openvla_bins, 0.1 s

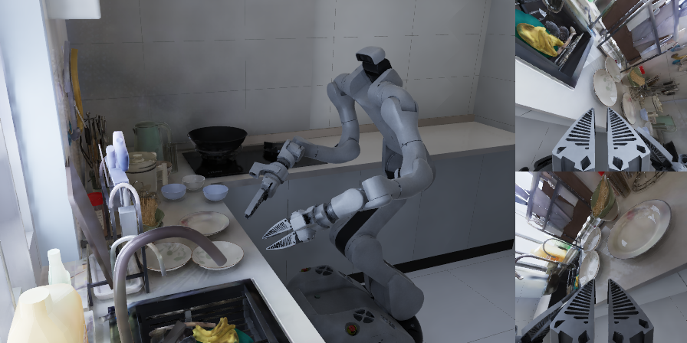R -34 159 1715, -53 73 -43, -6 47 88, 29. L 38 233 1502, -77 44 47, -35 -89 28, 28. Base. Camera 837, 0 -94 -34

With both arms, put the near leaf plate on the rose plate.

128 128 128 128 128 128 60 128 128 128 128 128 128 60 132 129 128
